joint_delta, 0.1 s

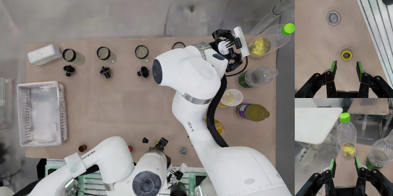R joints 2 11 15 -113 -69 109 125, 635 -437 189, 32 -79 -51, -94 -34 -6, 48. L joints -42 16 -26 -112 9 127 51, 242 -142 67, -1 0 -100, -86 51 0, 49. Camera 449 -206 852, 1 14 -99, 0 -99 -14

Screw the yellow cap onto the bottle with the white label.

R496488501489505517497501 L497506502501505508493499
